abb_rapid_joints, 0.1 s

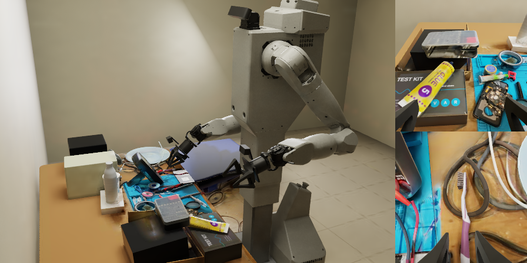R joints 17 -8 23 113 -33 -37 -38, 462 -80 40, 74 3 -67, -9 -99 -14, 27. L joints -38 12 33 -126 22 25 20, 386 463 198, 95 -1 -33, 0 -100 1, 89. Camera 966 1697 884, -32 -88 -34, -94 34 0
T_ROB_R: MoveAbsJ [16.9,-8.4,22.6,113.2,-32.5,-36.8,-37.6], vmax, fine, tool0;
T_ROB_R: g_MoveTo 27.1;
T_ROB_L: MoveAbsJ [-37.6,12.2,33.3,-125.9,22.3,24.7,20.1], vmax, fine, tool0;
T_ROB_L: g_MoveTo 89.4;

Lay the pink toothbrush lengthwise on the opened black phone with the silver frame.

T_ROB_R: MoveAbsJ [16.5,-8.6,22.4,112.4,-32.8,-36.3,-36.8], vmax, fine, tool0;
T_ROB_R: g_MoveTo 26.4;
